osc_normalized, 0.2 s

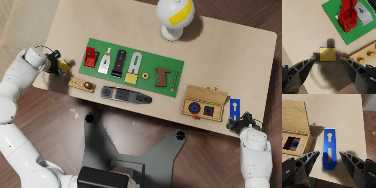R 415 -513 43, 50 7 -86, 14 -99 0, 65. L 497 407 45, 22 -15 -96, -57 -82 0, 69. Camera 163 -93 1413, 20 5 -98, 20 -98 -1

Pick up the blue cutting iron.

[-0.003, -0.008, -0.019, 0.000, 0.000, 0.000, -0.56, 0.000, 0.000, 0.000, 0.000, 0.000, 0.000, -0.65]
